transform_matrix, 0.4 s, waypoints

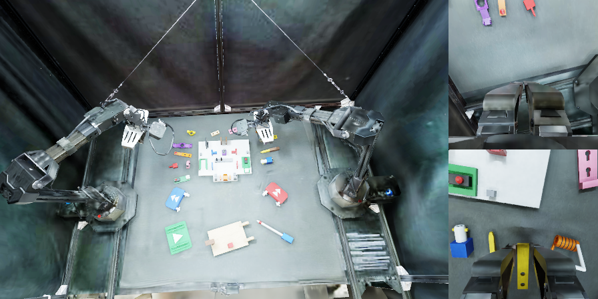R 256 -163 41, -3 5 -100, 99 14 -2, 15. L 206 315 171, 0 0 -100, -96 28 0, 0. Camera -269 8 1036, 44 -1 -90, -5 -100 -2
right matrix: -0.139 0.990 -0.029 0.256 0.989 0.140 0.048 -0.163 0.052 -0.022 -0.998 0.041; gripper: 0.015
left matrix: -0.279 -0.960 -0.001 0.206 -0.960 0.279 0.000 0.315 0.000 0.002 -1.000 0.171; gripper: 0.000

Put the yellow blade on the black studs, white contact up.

right matrix: -0.139 0.990 -0.012 0.258 0.988 0.140 0.058 -0.161 0.059 -0.004 -0.998 0.047; gripper: 0.000
left matrix: -0.278 -0.961 0.002 0.206 -0.961 0.278 0.002 0.315 -0.003 -0.002 -1.000 0.171
